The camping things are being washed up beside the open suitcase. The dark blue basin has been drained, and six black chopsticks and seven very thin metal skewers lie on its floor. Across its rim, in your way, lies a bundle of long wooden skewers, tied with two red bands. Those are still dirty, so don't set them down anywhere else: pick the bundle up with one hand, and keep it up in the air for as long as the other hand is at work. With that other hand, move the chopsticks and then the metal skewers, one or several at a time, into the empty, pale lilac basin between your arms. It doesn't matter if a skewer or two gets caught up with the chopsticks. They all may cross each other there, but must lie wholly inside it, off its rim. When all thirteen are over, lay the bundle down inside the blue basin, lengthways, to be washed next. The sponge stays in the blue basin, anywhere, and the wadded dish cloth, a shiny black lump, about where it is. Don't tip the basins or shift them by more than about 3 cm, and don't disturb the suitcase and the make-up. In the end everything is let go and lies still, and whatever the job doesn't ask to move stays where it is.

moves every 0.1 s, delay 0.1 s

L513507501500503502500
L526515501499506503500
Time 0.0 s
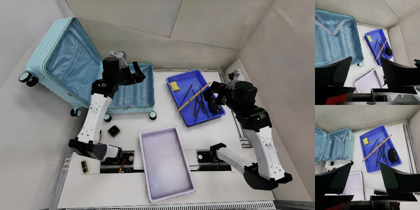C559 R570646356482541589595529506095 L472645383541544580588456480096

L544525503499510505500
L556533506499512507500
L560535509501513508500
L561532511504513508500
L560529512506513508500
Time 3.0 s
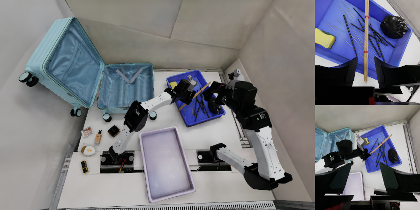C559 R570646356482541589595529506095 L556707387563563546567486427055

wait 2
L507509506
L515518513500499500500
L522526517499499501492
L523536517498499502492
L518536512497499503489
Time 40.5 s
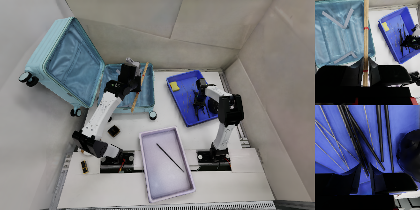C559 R576734385504598521595502470022 L473662381521563575598490481015

R506508493497501498482
R506508492496502497492
R506508492496502497492
R506508492496502497492
R506508492496502498492
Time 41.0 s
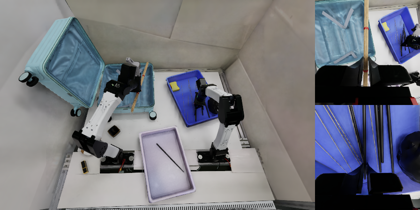C559 R576733385504598522596503471009 L473662381521563575598490481015

R506508492496502497492
R505508492496502498492
R505508492496502498492
R505508492496502497492
R505508492496502498492
R505508492496502498492
R505508492496502497492
R505508492496502497492
R505508492496502498492
R505508492496502498492
R505508492496502498492
R505508492496502497492
R505503492496501497492
R505490492496500497492
R505471491496499497492
R506448489497497498492
R504425488498495498492
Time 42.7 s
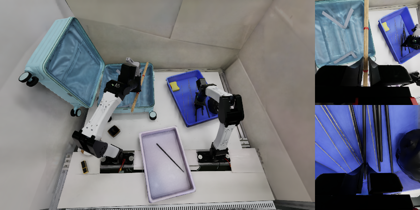C559 R577733383505598518595500470008 L473662381521563575598490481015

R502408489503493500493
R500401487506492500493
R500410481506492501493
R500431480503493501493
R499456484502495501493
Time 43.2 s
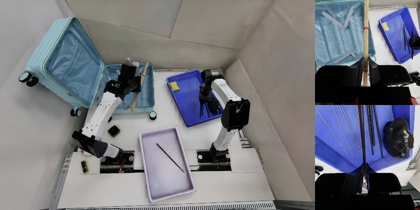C559 R579708379506598517597499475007 L473662381521563575598490481015

R498471490502496501493
R497477496503497501493
R496477500506498502493
R496477503507498502493
R495477504507498502493
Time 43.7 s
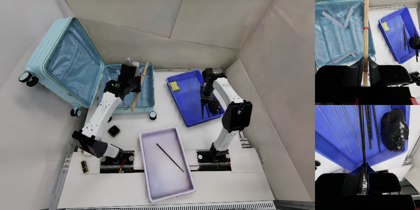C559 R580705375506599513597497478007 L473662381521563575598490481015

R495478504507498502493
R496482504506499502493
R496490501503499501493
R496498500
R497503500
